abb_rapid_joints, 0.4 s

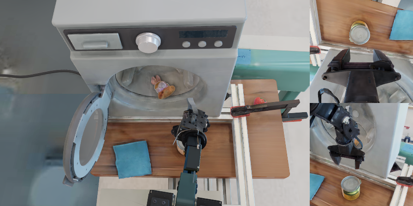R joints -7 -2 43 14 38 -31, 263 -11 161, 21 10 -97, -24 97 5, 49. Camera 0 -1 923, 41 10 -91, 5 -99 -9
MoveAbsJ [-6.5,-2.1,42.6,14.1,37.9,-31.4], vmax, fine, tool0;
g_MoveTo 48.6;

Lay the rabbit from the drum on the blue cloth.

MoveAbsJ [-1.3,-0.6,39.1,25.1,31.1,-45.1], vmax, fine, tool0;
g_MoveTo 48.0;
